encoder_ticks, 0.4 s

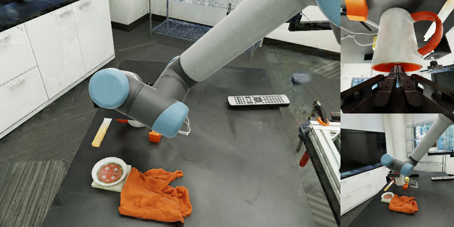R joints -197 -52 101 -159 -144 -115, 616 -251 116, -3 -83 -56, 100 -4 0, 1. Camera 487 404 577, 4 -76 -65, -100 -6 1
-188,1451,3200,240,413,745,1

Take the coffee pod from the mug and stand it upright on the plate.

-188,1457,3202,232,415,743,0
